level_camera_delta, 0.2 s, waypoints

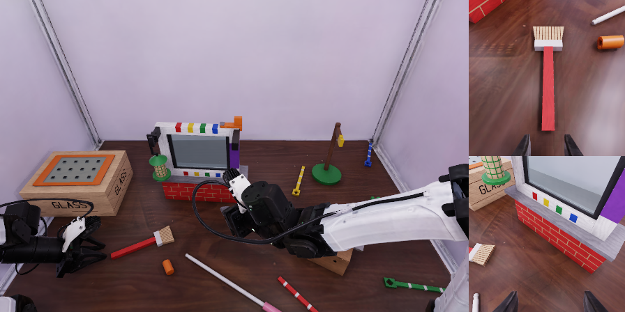R -9 514 433, -50 44 75, 80 -9 59, 58. L -352 621 371, 69 63 34, 44 0 -90, 30. Camera 663, -1 64 77, 100 1 0

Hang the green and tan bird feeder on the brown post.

R454469515511511515504 L500500500
